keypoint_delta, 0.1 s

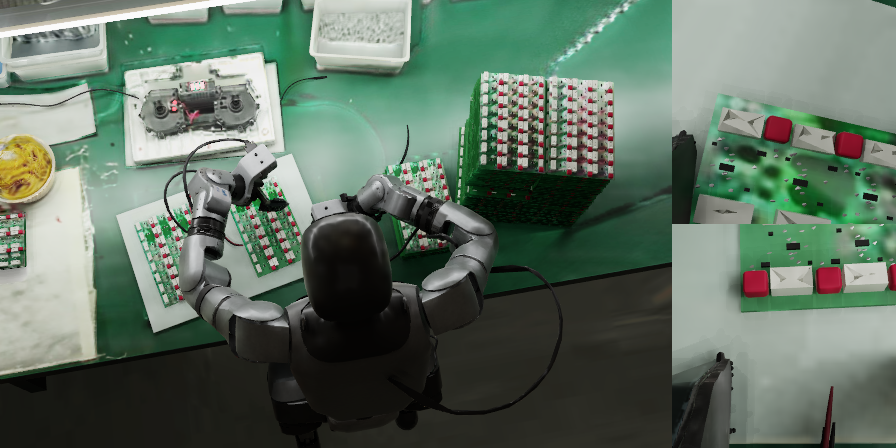R -31 1491 505, -67 69 -28, -37 1 93, 49. L -119 1483 603, 61 75 27, 56 -17 -81, 73. Camera 1504, 0 94 34, 100 0 0

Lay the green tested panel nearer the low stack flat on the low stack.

R498503498503505499502506508 L508505465505491500513495494
